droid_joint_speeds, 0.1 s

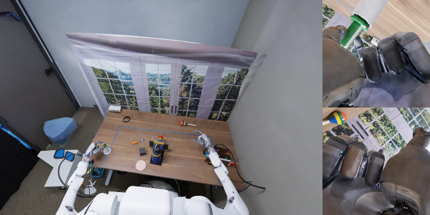R joints -61 -61 -14 -88 27 27 0, 578 -313 243, 35 87 -34, -93 37 -1, 70, tips -56 -129 228, -51 -212 228, -17 -148 123, 4 -150 118, 19 -160 112. L joints 86 49 -16 -82 -16 -23 0, 495 480 131, 52 -67 -53, 73 67 -14, 15, tips -64 148 221, -66 174 223, -34 144 124, -13 145 122, 3 152 113. Camera -98 -29 1280, 69 1 -72, 5 -100 4

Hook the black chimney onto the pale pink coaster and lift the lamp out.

[0.00, 0.00, 0.00, 0.00, 0.00, 0.00, 0.00, 0.24, 0.000, 0.000, 0.000, 0.000, 0.000, 0.000, 0.000, 0.000, 0.000, 0.000, 0.000, 0.000, 0.000, 0.000, 0.000, 0.41, 0.12, -0.47, -0.58, -0.23, 0.43, -0.06, 1.00, 0.000, 0.000, 0.000, 0.000, 0.000, 0.000, 0.000, 0.000, 0.000, 0.000, 0.000, 0.000, 0.000, 0.000, 0.000]
